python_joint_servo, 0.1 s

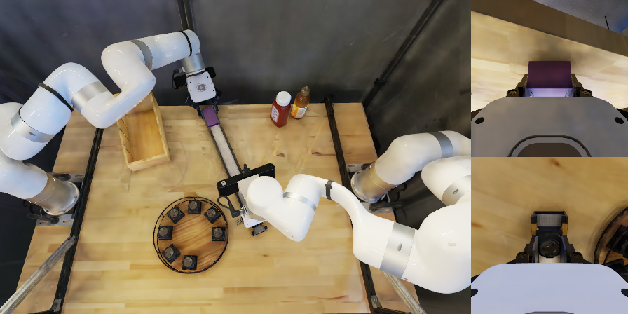R joints 95 59 -86 49 67 67 41, -112 -128 63, 1 1 -100, -33 94 0, 32. L joints 30 62 29 115 -60 90 -39, 325 28 27, -63 -22 -74, 34 -94 0, 54. Camera -285 -63 890, 43 -1 -90, -4 -100 -1
right.servo_j([1.655, 1.035, -1.505, 0.849, 1.169, 1.167, 0.717])
right.gripper.move(0.032)
left.servo_j([0.524, 1.075, 0.510, 2.008, -1.050, 1.565, -0.685])
left.gripper.move(0.054)

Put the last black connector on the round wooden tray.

right.servo_j([1.732, 1.043, -1.514, 0.842, 1.172, 1.173, 0.783])
right.gripper.move(0.000)
left.gripper.move(0.012)
